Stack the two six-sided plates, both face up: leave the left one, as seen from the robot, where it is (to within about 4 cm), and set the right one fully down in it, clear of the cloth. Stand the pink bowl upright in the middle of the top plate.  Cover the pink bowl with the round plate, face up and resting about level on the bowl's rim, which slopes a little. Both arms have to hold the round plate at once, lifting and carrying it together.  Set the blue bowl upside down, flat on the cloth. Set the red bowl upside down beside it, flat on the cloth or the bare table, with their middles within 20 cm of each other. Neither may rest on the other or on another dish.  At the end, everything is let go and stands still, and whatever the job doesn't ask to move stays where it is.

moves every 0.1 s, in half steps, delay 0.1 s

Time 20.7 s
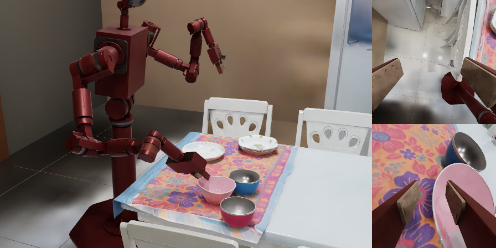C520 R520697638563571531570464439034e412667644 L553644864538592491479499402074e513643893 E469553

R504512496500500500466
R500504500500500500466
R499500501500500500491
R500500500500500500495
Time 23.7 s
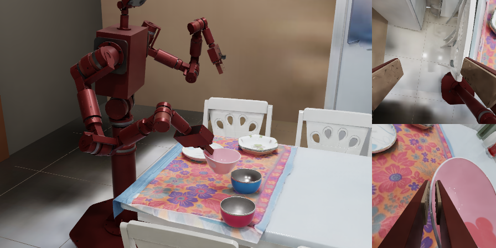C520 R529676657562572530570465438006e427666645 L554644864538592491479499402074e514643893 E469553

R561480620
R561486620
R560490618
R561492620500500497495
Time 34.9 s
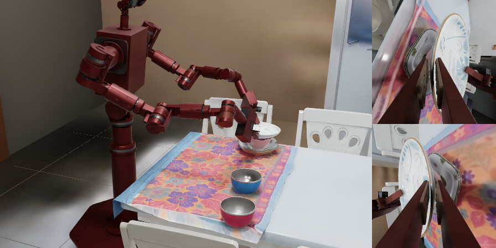C520 R583686722552568553473571435011e475647694 L591687767531564429504425434011e512643862 E469553

R500500500500500500505
hold
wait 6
R493492493 L498496504
R485482486 L495492510
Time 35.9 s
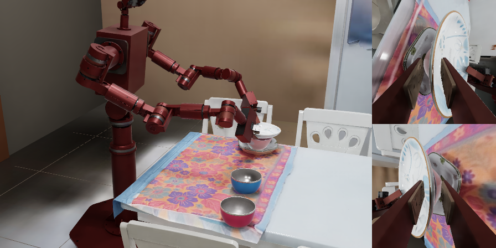C520 R583686722551568553472571436021e475647694 L591687766530564429505425434020e512643862 E469553

R475466474 L493484519
R468454467 L491480526
R464446447490502495510 L488472532
R459442430481504493510 L486466536
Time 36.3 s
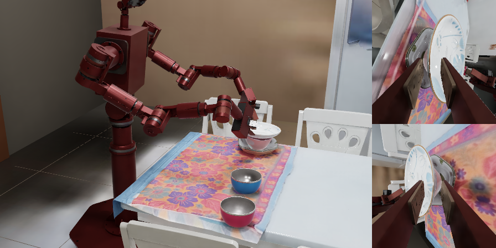C520 R578679718552567553472571436021e474649693 L589684769530564429505424435020e512644866 E469553

R466480407460510485500 L486452542501500499511
R475516391442512479500 L483440544501500499511
R476532385436514479500 L480434550499500499519
R476530382436514476500 L480432555499500499516
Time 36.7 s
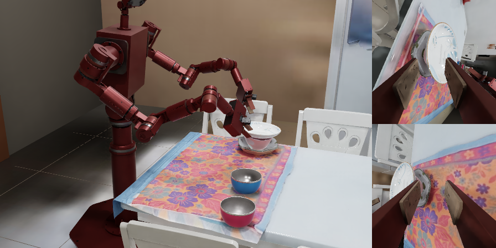C520 R571674696564573525475550417031e465659689 L585672778530564429505424435037e512645876 E469553

R476530382436514476500 L481440554500500500519
R476530382435514478500 L483444547500500500515
R477526395442512479500 L486454536501500499513
R479524407449510481500 L490464531501500499509
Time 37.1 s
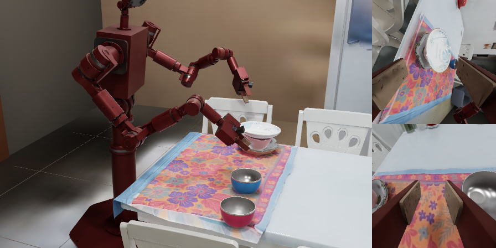C520 R567679671576562484471512405031e450670684 L581660789530564429505424435065e513644885 E469553

R486518435464508486500 L493476519500500500505
R490512461478506493500 L495486512
R495504483490502498500 L497494505
R499502496
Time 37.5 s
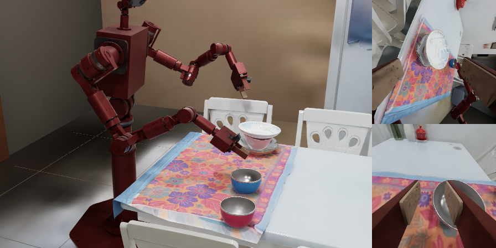C520 R564682660580550467466493406031e440675681 L579655792530564429505425434073e513643888 E469553

hold
hold
R507510496
R515518492
R525534489
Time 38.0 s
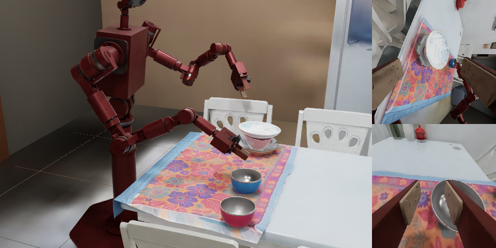C520 R565684658580550466466492406031e440675680 L579655792530564429505425434073e513643889 E469553

R535548485
R525548489
R510546494
R503534497
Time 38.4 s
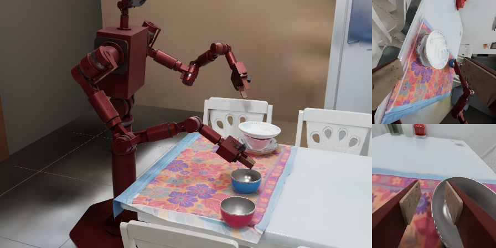C520 R570693656580550467466492406031e442674680 L579655792530564429505425434073e513643889 E469553

R500526500
R500514500500500500469
R500504500500500500469
R500500500500500500494
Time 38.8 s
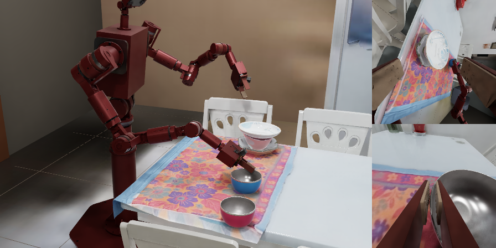C520 R571697656580550467466492406006e441674680 L579655792530564429505425434073e513643889 E469553

hold
hold
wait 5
R500490500
R500478500
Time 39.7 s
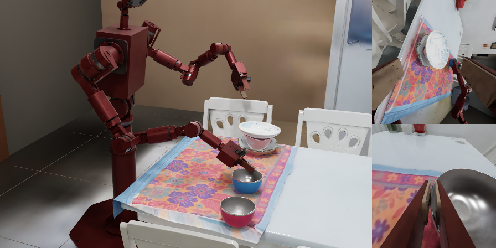C520 R570697656580550467466492406005e442674680 L579655792530564429505425434073e513643889 E469553

R500458500
R501440499
R501448499
R500466500
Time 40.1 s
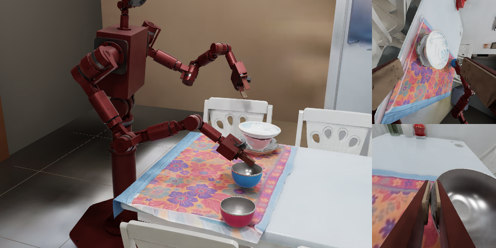C520 R570690656580551467466492406005e443673680 L579655792530564429505425434073e513643889 E469553

R500484500
R500496500
hold
hold
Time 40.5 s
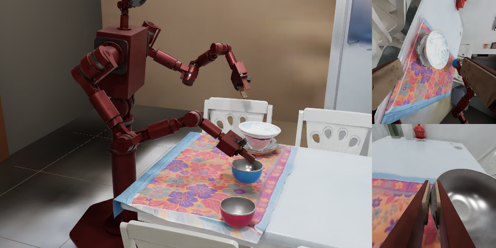C520 R570686656580550467466492406005e444673679 L579655792530564429505425434073e513643889 E469553

R499496499504502496496
R499494496510506494496
R496488493522512489496
R494482490529516485496
R490476485540522478496
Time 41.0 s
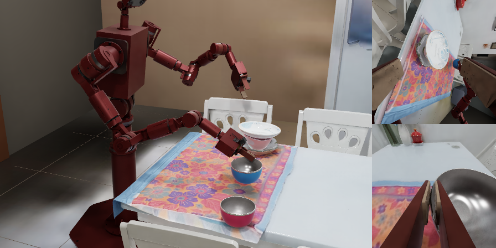C520 R570683654581549467460505409005e444673681 L579655792530564429505425434073e513643889 E469553

R488470481548526473496
R488474481553528472496
R487478482554528471496
R487486482554528471496
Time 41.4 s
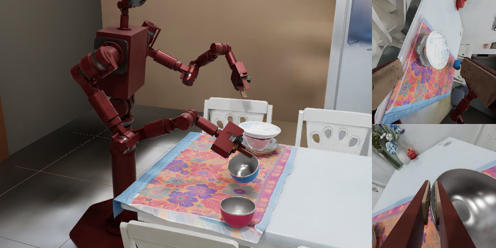C520 R567677650584544468448545427005e442674687 L579655792530564429505425434073e513643889 E469553

R487492479553528472496
R487496479554530474496
R487496479556530472496
R487498482554528471496
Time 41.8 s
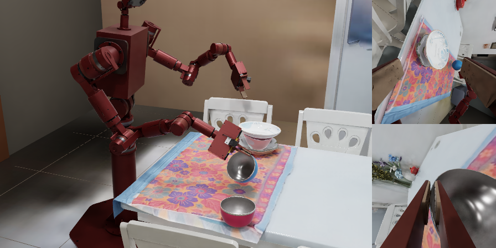C520 R565675646585539466449579464005e441674696 L579655792530564429505425434073e513643889 E469553

R487500482554526471496
R487504479556524469496
R486504478556524469496
R484508476556522469496
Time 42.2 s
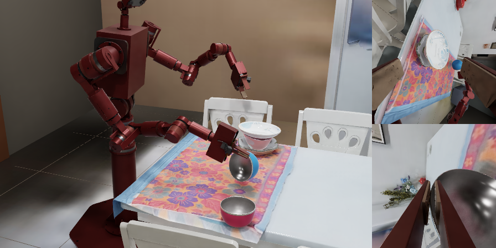C520 R562675641587534464467594509005e441673704 L579655792530564429505425434073e513643889 E469553

R486510478557522468496e484506500
R485514474557520468496e481510493
R483516472554518468496
R482524473556520467496
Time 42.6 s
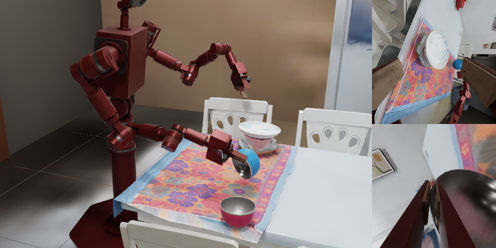C520 R559677636589528464494586551005e439673706 L579655792530564429505425434073e513643889 E469553

R483532475556520467496
R483540475557518468496
R485546474557518468496
R487554479543514476496e465518464
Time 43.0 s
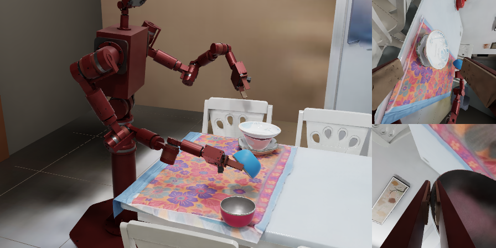C520 R556682632590522463518560578005e436674706 L579655792530564429505425434073e513643889 E469553

R490560485528510483496e458522452
R492554491512506492496
R496546496
R500530497
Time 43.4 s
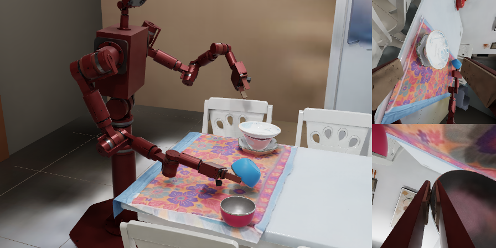C520 R554695628590519460531539587004e429678698 L579655792530564429505425434073e513643889 E469553

R500518497
R499508501
hold
hold
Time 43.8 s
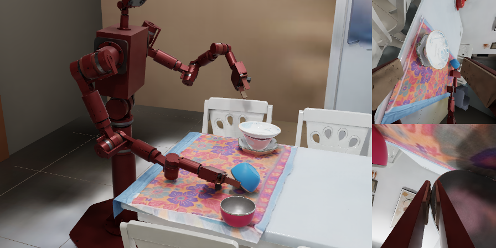C520 R554699628590519460531539587004e428678695 L579655792530564429505425434073e513643889 E469553

hold
hold
R500500500503500500540
R500502500501500501540
R500500500499498501540
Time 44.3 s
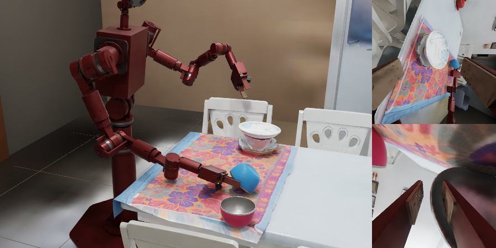C520 R554698628590519460531537587034e427678694 L579655792530564429505425434073e513643889 E469553

R500500500501500499530
R500502500500500500516
hold
hold
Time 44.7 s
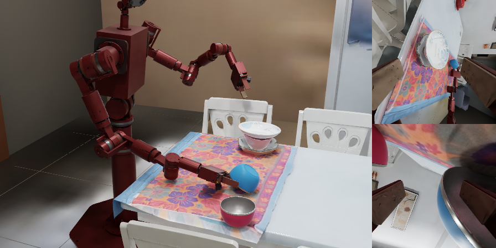C520 R554698628590519460531538587074e427678694 L579655792530564429505425434073e513643889 E469553

hold
hold
R499504501505502503500
R494508502511504506500
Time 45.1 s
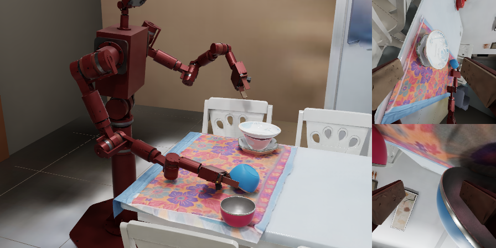C520 R554698628590520460531537588074e429678696 L579655792530564429505425434073e513643889 E469553

R488514505516506515500
R484520509526508520500
R481528512531508523500
R482528513533510522500
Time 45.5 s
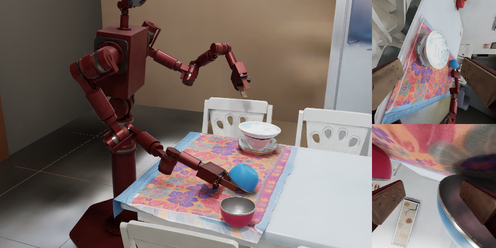C520 R551702629585535460532526591074e438672708 L579655792530564429505425434073e513643889 E469553

R484522512533510522500
R484520512531508523500e544472507
R481516512528508523500e532482493
R475516508527508524500
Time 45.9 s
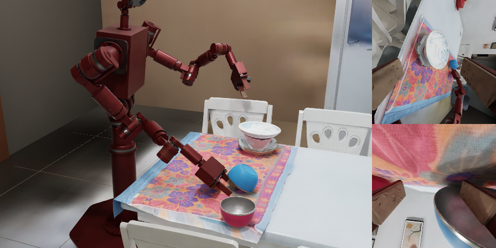C520 R548706631576555465536510593074e450664715 L579655792530564429505425434073e513643889 E469553

R472510511525508526500
R469504514520506525500e522488486
R468502515516504524500e505504482
R465502512511504522500
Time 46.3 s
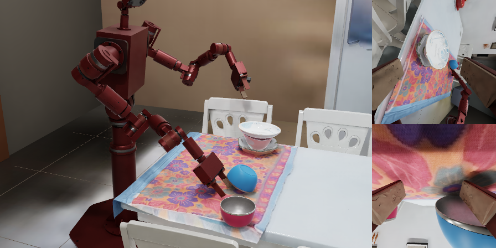C520 R541709634560576474540499591074e457660713 L579655792530564429505425434073e513643889 E469553

R462500515508502515500
R464494516502500506500e472522501
R469496517e459532496
R472500511
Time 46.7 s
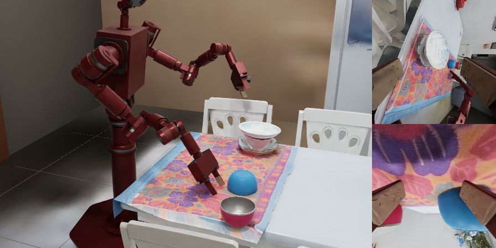C520 R533709637553582477542499591074e455661713 L579655792530564429505425434073e513643889 E469553

R486500505
R496502501e492508494
Re495506494
hold
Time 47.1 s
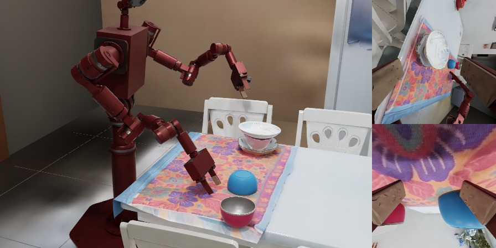C520 R531708638553582476542499591074e452664713 L579655792530564429505425434073e513643889 E469553

hold
hold
R499488501
R497476503
R491448505
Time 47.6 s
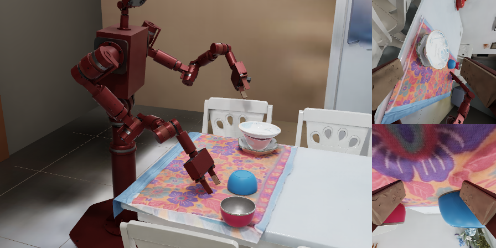C520 R530707638552582477542499591074e451665712 L579655792530564429505425434073e513643889 E469553

R485424508e496512474
R490426498489486502500e486524454
R494440484474470507500
R504466478467458508495
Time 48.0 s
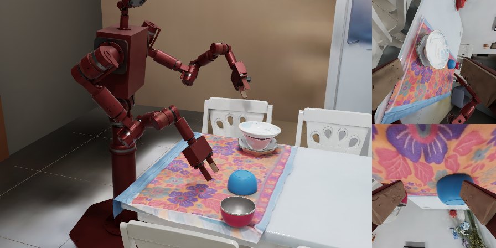C520 R528693639553581476535505594074e450667707 L579655792530564429505425434073e513643889 E469553

R510488475461452508495
R510496472460452509500e460532439
R510496472458450510500e460528434
R509496471457450509494
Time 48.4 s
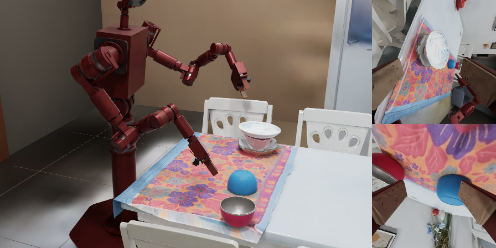C520 R530689635557578473504530595070e446671698 L579655792530564429505425434073e513643889 E469553

R510496472460450509494
R510498472460450509495
R512496471460450509500
R510496472460450509495
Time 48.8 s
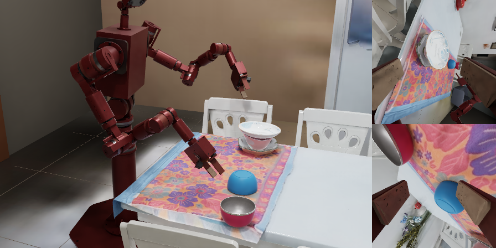C520 R533688628563572473463560571063e438674683 L579655792530564429505425434073e513643889 E469553

R510494472458450507500
R510496472457452509495
R512496471457454509500
R512494471455454510495
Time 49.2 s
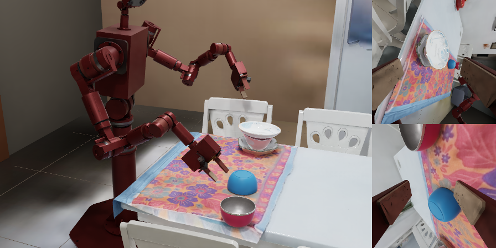C520 R536687623569568475439573531056e432675670 L579655792530564429505425434073e513643889 E469553

R512494471454456509500
R512496471451458508495
R512496471451458508500
R512494471450458507495
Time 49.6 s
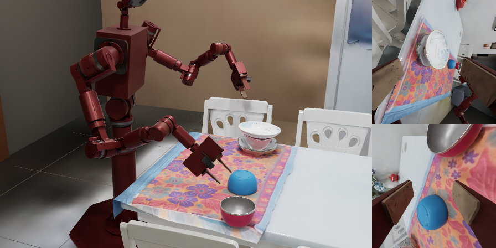C520 R539686617573564475432571482050e426672658 L579655792530564429505425434073e513643889 E469553

R510494469450460507500
R510496469450462507495e480484462
R513494470450460507500e482484462
R513494472450460507500
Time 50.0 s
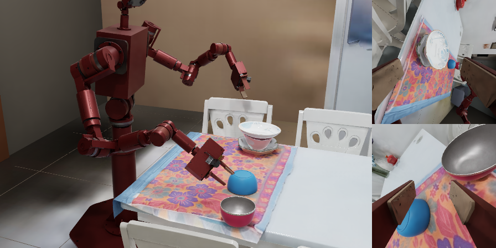C520 R541685611577558475441551437044e421669648 L579655792530564429505425434073e513643889 E469553

R512492468449462505500
R512494468449462505494
R512494471450460507494
R510494475457466506495
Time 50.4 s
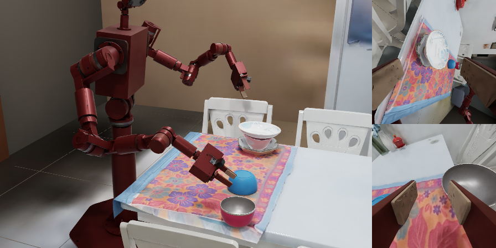C520 R544683606581553477460522411040e418665640 L579655792530564429505425434073e513643889 E469553

R509494476463472503500
R507498483473480503500
R504498489486488502500
R502500496493494501500
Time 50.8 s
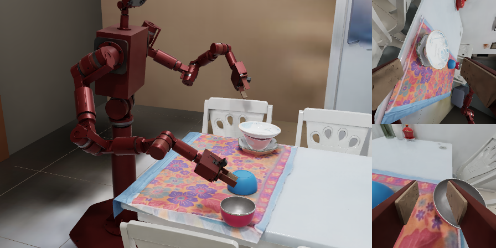C520 R546682602584550480481494402036e416660634 L579655792530564429505425434073e513643889 E469553

hold
hold
hold
R506510498
R514520495
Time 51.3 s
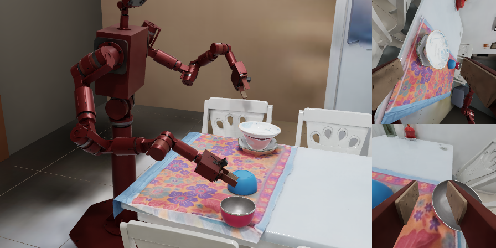C520 R547683601585550481483491402036e417660634 L579655792530564429505425434073e513643889 E469553

R527536492
R535548488
R526550493
R514546498
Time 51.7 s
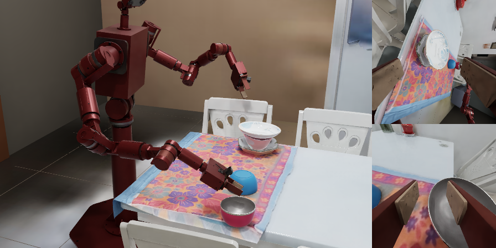C520 R552691599585550481483491402036e422661636 L579655792530564429505425434073e513643889 E469553

R506534500
R501524501
R500512500501500501464
R500504500501500501464
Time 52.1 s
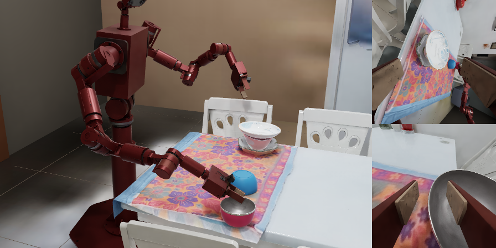C520 R553697599585550481483491402023e424662638 L579655792530564429505425434073e513643889 E469553

R500500500500500500489
hold
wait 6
R500490500
R500478500
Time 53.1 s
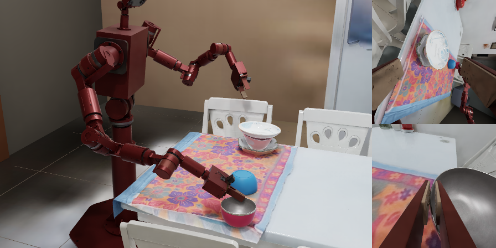C520 R553697599585550481483492402005e424662638 L579655792530564429505425434073e513643889 E469553

R500458500
R500442500
R500450497
R500466497
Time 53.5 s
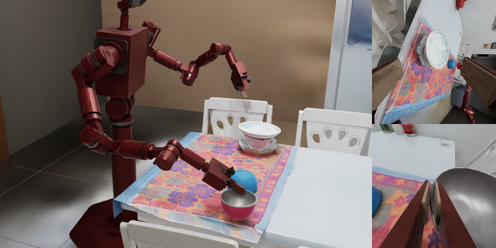C520 R553689599584550482483492402005e424660636 L579655792530564429505425434073e513643889 E469553

R500484500
hold
hold
hold
